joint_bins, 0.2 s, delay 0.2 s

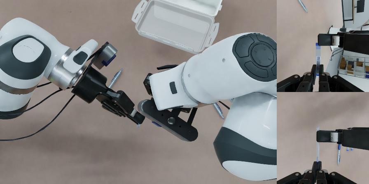R joints 62 -2 -2 -146 -4 168 -89, 281 -53 173, 23 33 -92, 41 82 40, 3. L joints 26 59 -78 -139 -38 167 33, 232 -9 162, -43 -80 -41, -24 -33 91, 10. Camera 0 -3 799, 43 -1 -90, 0 -100 1

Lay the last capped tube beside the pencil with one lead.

128 128 128 128 129 128 126 59 128 128 128 128 128 128 128 25
